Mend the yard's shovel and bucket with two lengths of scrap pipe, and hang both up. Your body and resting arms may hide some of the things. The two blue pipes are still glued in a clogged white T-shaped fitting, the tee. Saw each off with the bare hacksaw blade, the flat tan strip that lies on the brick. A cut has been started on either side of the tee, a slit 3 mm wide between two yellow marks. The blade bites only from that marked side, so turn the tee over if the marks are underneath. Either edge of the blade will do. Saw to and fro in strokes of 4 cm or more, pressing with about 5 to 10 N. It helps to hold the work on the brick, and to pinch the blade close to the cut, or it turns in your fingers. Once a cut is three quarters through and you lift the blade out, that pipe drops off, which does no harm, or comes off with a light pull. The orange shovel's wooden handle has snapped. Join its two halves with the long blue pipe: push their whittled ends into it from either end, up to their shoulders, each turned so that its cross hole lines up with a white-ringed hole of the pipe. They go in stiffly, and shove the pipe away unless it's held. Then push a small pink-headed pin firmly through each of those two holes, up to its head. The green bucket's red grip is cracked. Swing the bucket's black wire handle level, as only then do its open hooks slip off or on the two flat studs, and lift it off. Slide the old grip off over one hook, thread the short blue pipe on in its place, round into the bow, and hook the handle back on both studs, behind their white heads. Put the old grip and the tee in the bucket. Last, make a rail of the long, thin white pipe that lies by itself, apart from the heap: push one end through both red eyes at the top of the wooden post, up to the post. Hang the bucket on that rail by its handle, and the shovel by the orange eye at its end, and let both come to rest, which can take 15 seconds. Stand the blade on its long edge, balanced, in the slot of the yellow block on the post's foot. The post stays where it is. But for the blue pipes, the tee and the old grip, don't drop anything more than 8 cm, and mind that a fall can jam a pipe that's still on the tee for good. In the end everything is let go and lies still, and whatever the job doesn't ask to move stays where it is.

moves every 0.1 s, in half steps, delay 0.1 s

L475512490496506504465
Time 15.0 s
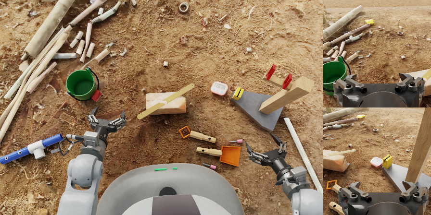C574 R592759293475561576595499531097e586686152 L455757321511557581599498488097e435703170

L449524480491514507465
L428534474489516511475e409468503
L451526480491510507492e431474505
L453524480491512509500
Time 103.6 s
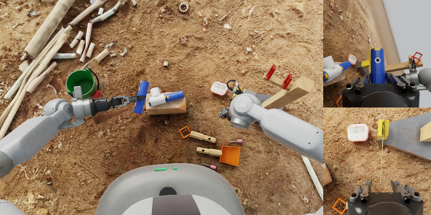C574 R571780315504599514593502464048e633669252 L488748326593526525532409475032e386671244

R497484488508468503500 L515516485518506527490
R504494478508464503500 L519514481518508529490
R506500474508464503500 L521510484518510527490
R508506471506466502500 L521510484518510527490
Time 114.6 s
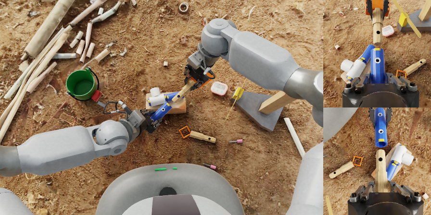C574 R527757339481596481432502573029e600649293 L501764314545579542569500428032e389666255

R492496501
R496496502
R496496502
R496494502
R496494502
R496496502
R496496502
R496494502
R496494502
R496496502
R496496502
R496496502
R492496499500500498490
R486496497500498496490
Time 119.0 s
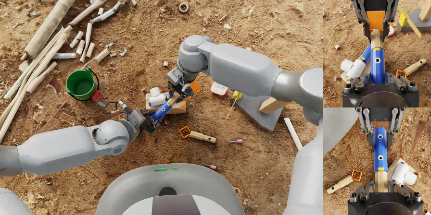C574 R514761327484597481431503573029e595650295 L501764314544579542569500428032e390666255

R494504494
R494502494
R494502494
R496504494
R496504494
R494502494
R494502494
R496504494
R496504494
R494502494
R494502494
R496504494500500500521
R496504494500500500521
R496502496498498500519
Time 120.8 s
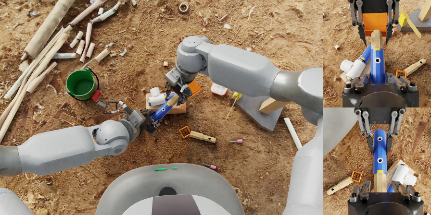C574 R513761326485597481431503572049e595648295 L501764314545579542569500428032e390666255

R500504498
R510458507
R517412515
R519408517508484501507
R518436499510470501507
R520470473508464501505
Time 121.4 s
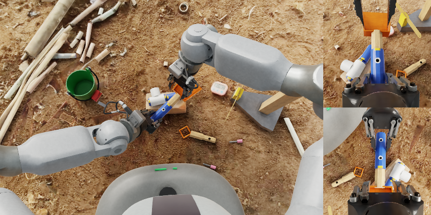C574 R516746328487597482424501564054e599642295 L501764314545579542569500428032e390666255

R522486472510464499500
R523500462510464499500
R521506460510462499500
R525514458508462499500e519482491
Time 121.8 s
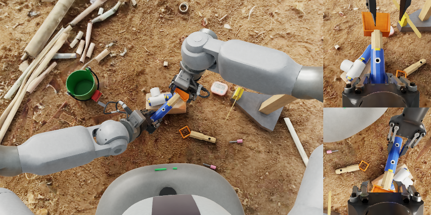C574 R520744322491599487409498542055e603638293 L501764314545579542569500428032e390666255

R525520458508462499500e517486491
R527528460508462499500
R525534460506462498500
R523542466506464498500
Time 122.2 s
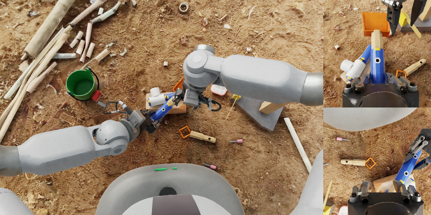C574 R524749315495600492401496515055e606636292 L501764314545579542569500428032e390666255

R521548465506464498500
R521552467504462498500
R520552469504462498500
R520554473504464498500e505530492
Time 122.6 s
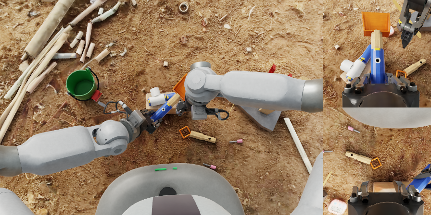C574 R528760310498600498401497483055e607640291 L501764314545579542569500428032e390666255

R518554473502462498500e505532492
R518554477502462498500
R519552481504464498500
R522554480502464498500
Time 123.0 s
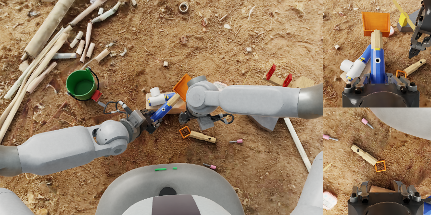C574 R531770307499600501410499457055e607644290 L501764314545579542569500428032e390666255

R520552477502462498500
R521552482502462498500
R522550480500462498500e479494512
R523548484500464498500e470484520
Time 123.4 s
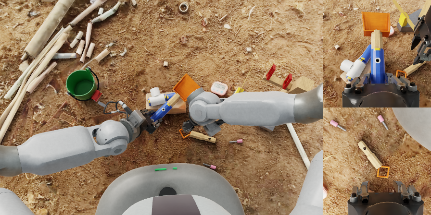C574 R534779304498600502423500436055e605646291 L501764314545579542569500428032e390666255

R525546490500462496500
R527546488498462496500
R523544490498464496500
R517528491498478496500e460480521
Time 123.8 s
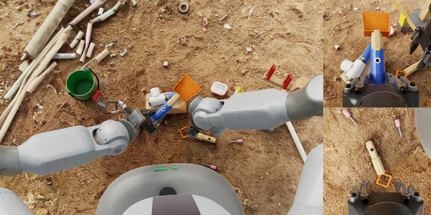C574 R538788302499600502445501417055e599643294 L501764314545579542569500428032e390666255

R515524491498482498500e452474524
R516522499500476496500
R520526496498476494500
R510516497498486498500
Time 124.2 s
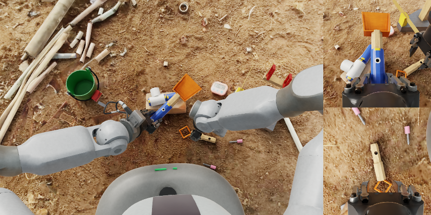C574 R540792302500600501458501409055e592641297 L501764314545579542569500428032e390666255

R510514499498490498500e469488512
R510514497498488498500e465488513
R510514501500484496500
R510514499498484496500
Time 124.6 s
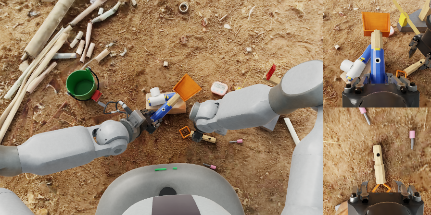C574 R541794301501600501465501406055e588640299 L501764314545579542569500428032e390666255

R508514499498486498500
R508512499498490498500
R506508496
R504504498
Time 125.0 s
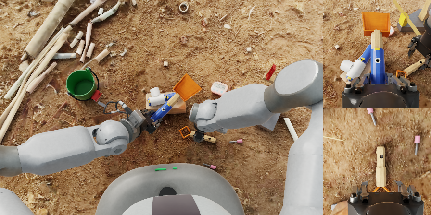C574 R542796301502600500472500404055e585641300 L501764314545579542569500428032e390666255

R504502496
R504502496
R502502496
R502502496
R502502496
R502502496
R502502496
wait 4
R502526498
R502546498
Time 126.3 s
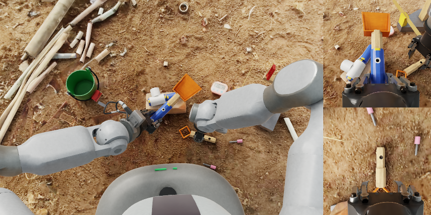C574 R542798301502600500472500404055e585642300 L501764314545579542569500428032e390666255

R502538498
R500530506
R500530506
R500530502
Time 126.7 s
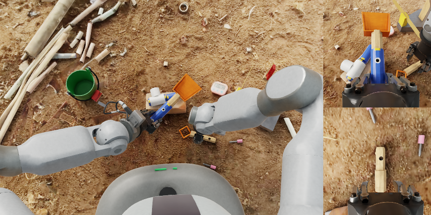C574 R543805300502600499472500404055e583648299 L501764314545579542569500428032e390666255

R500516504e509520493
R500512504e511518493
R498514504
R498514504
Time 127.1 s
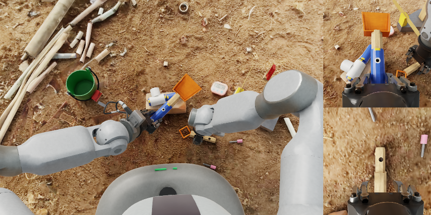C574 R543809300503600499472500404055e583652298 L501764314545579542569500428032e390666255

R498514506
R496514504
R498514504
R498508502
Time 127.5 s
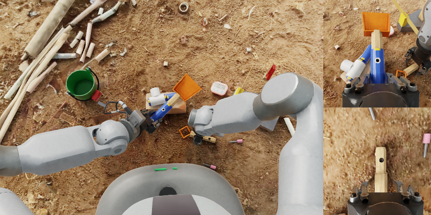C574 R543811300503600499472500404055e583654298 L501764314545579542569500428032e390666255

R498506502502500500460e508510495
R498506502502500500460e508510495
R496506496500502502460
R494500494498502504472
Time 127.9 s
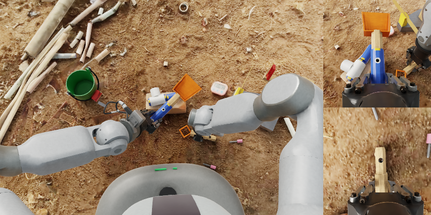C574 R544811301504600500472501404028e583655297 L501764314545579542569500428032e390666255

R496498498498502502472
R496498498500500502472
R496500498
hold
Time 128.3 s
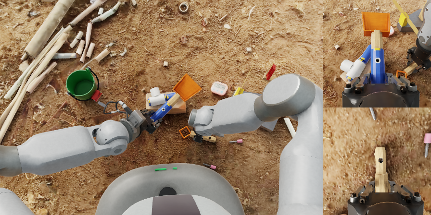C574 R543811300502600500472501404028e584655297 L501764314545579542569500428032e390666255

hold
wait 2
R498468502498504500490
R498438502498506500490
R493422508500506502490
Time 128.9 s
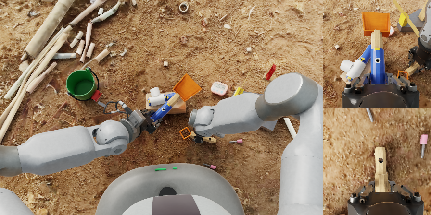C574 R543806300503600499470500405028e586652297 L501764314545579542569500428032e390666255

R496450500
R494468494496518500490
R493470489494534500490 Le503488514
R484470495494538502490e506482500 Le503486516
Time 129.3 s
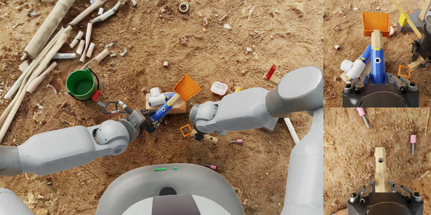C574 R543798299503600496457498410028e589646298 L501764314545579542569499428032e390666256

R485476493494538500490e498482504
R486480495494536498490
R481482486492536499490
R479482488492536499490 L507492509491496487490
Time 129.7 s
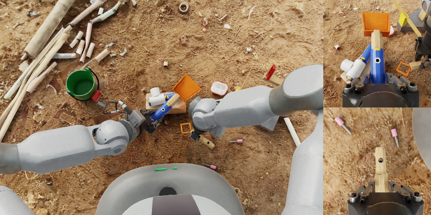C574 R540793297502600490434494426028e591644298 L501764314545579542569500428032e389664257

R479482486490536499490e494490504 L513486515484492475490
R479480490488536499490e487486507 L506482529482490473490
R482480499490536495490 L504484526482490473490
R482480499488536495490 L506482527482490471490
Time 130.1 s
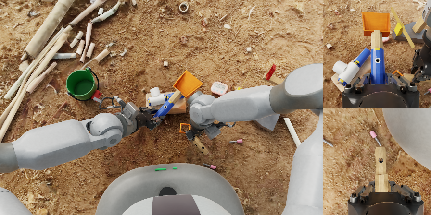C574 R536790293500598481416490447028e591643298 L505761316558574534570476433032e388663256

R476480496488534497490 L506486527482490473490
R478480498488536497490 L504488524480490472490
R478480498486536497490 L506486525480490470490
R480482500484536497490 L506486525480490470490
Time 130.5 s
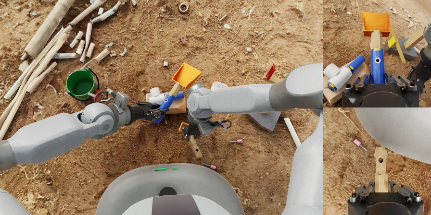C574 R532786291496596472405488472028e591643298 L507756320571564529566452443032e388664255

R480482500484534497490 L506488523482490473490
R480482500484534499490 L508486523482490471490
R478480500482532499490 L508486521480490470490
R482482501480532496490 L506488523480490470490
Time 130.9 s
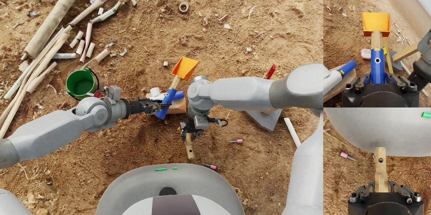C574 R528782289490591461401488499028e591644297 L510753324582551526557431455032e389667254

R480482500480532496490 L508488523480490470490
R478482498480532498490 L508488523480490472490e517534493
R478482498480532498490 L508486521480490470490e517536491
R480484498478532498490 L508484523480490468490
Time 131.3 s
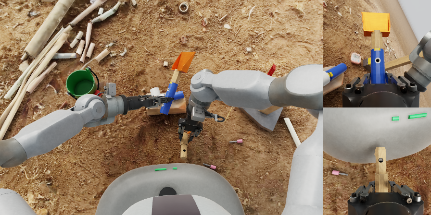C574 R523777288480583449404493526028e592647297 L513748328591533525540413471032e393673254

R480484496478532498490e513528489 L506488521480490470490
R478486496478530498490e515534487 L506488523482490473490
R472484494476530500490 L506486521480490470490
R472484496476530500490 L506486521480490470490
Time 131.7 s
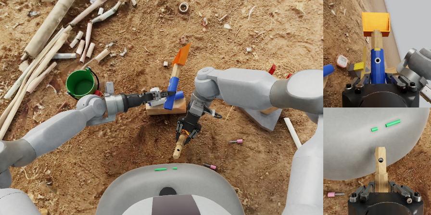C574 R519774285470575441411500545028e593651295 L515745332594519527523404484032e397678254

R474484494476530498490 L506488521480490470490
R475486492474530498490 L508486521480490468490
R473486492474528498490e515542481 L509486519480490468490
R475488492474528498490e518544477 L501496512489494483490
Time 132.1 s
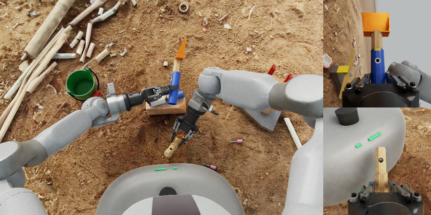C574 R514771282459564435422512561028e594656293 L517741336595501532502400499032e402684255

R468482496474530502490 L496502506
R474482498474530500490 L496498504
R476484498474528498490
R480484498474528500490 Le497488512
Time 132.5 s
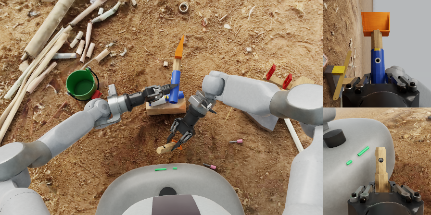C574 R508767280445551433436526572028e597663290 L517742336594501533500400501032e404685255

R480484500474526500490 Le497486514
R492492501484516499490
R492492505486514499490
R489486507482518501490
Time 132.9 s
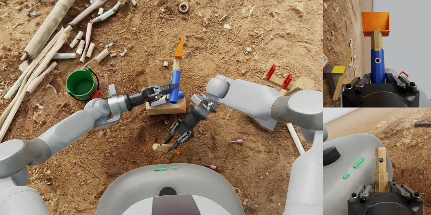C574 R504764280436541435447537576028e599667287 L517742336594501533501400501032e404684256

R492490505482518501490 L498496500
R493490508484518499490
R495488510484516499490 Le499490512
R495486508484516501490 Le499488514
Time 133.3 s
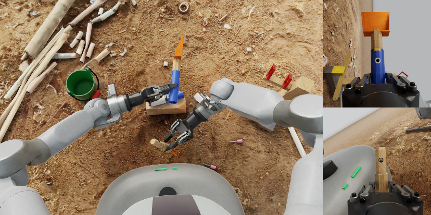C574 R503762281428533438456548576028e600669285 L517742336594500534500400501032e403683257

R495490508488512501490
R500496504496506500490
R500498504
hold
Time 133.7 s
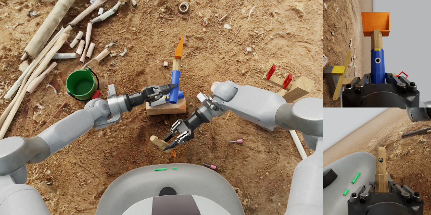C574 R503761281425530441460551576028e602670284 L517742336594500533500400501032e403682258

R500498506
R498498506
R498498506
R498498506
R498498506
R498498506
R500498504
hold
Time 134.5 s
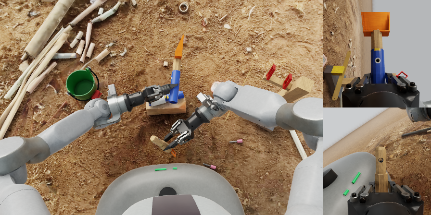C574 R503761282425530441460551576028e602670283 L517742336594500533500400501032e403682258

hold
R497490508488510501490
R497480514474522500490
R503480514470526500490
R505480512470526500490
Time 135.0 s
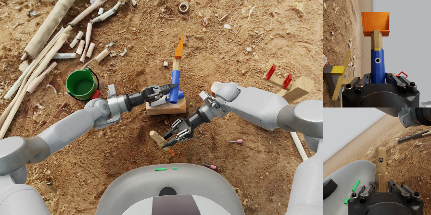C574 R502757284418522447469562572028e604671281 L517742336594500533500400501032e403682258

R505476514470526500490
R507476515470524500490
R507476515470524500490 Le501490512
R507476513468524500490 Le501490512
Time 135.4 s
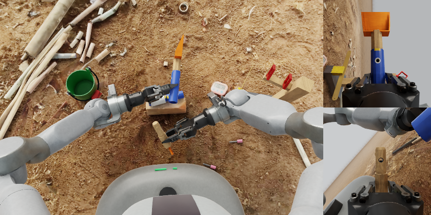C574 R502752288410512459482577562028e610673277 L517742336594500533500400501032e403682258

R508478507468524502490
R510478505470524502490
R510480501470524500490e544504455
R508478501468524500490e544504453
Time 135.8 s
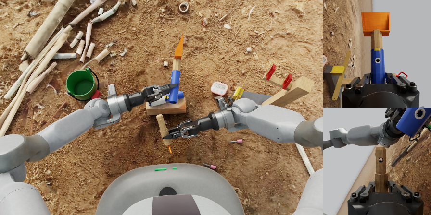C574 R504748290404505474492589545028e617673271 L517742336594500533500400501032e403681259

R508476501468526502490
R508478499470524502490
R508484497468524502490
R508484497468524502490 Le501492510
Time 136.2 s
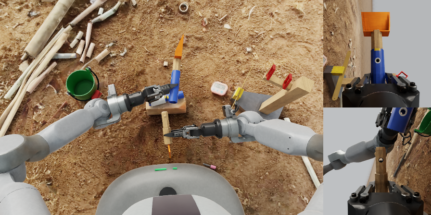C574 R505744292400500492498597524028e624672263 L517742336594500533500400501032e403681260

R508486497470522502490 Le501492510
R508488501470522502490
R506492506478516500490
R503494508488508501490e510502481
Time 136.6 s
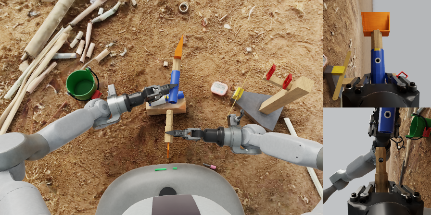C574 R506742293400499506500600505028e629672257 L517742336594500533500400501032e403680261

R503496514494504502490e503506488
R503498514496504500490
R505500516496504500490
R503498512496504500490
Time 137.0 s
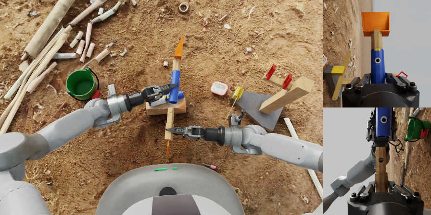C574 R506742295400499509500600501028e630672255 L517742336594500533500400501032e403680261

R503500512496504500490
R502498506 Le501492508
Le501492508
hold
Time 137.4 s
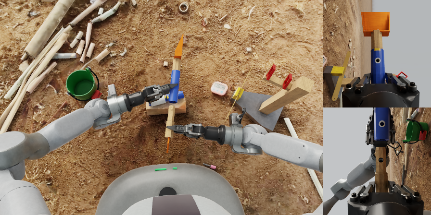C574 R507742297401500511500600499028e630672255 L517742336594500533500400500032e403679261

hold
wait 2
R504500506498500500490
R505502512496498498490
R507502519
